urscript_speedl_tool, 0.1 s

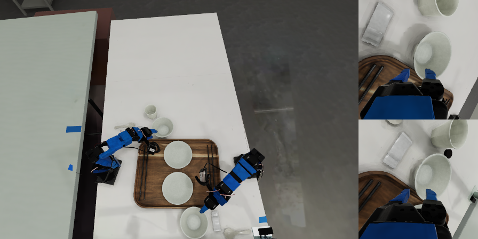R 85 834 26, -39 85 -36, -62 -53 -58, 28. L -145 834 352, 41 84 35, 65 -54 53, 27. Camera 912, -2 89 46, 100 2 0

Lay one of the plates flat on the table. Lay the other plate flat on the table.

speedl(in_tool([-0.216, -0.131, 0.018, -0.72, -0.58, 0.70]), a=5) # right
rq_move(188) # right
speedl(in_tool([-0.228, -0.096, 0.036, -0.74, -0.60, 0.72]), a=5) # left
rq_move(188) # left
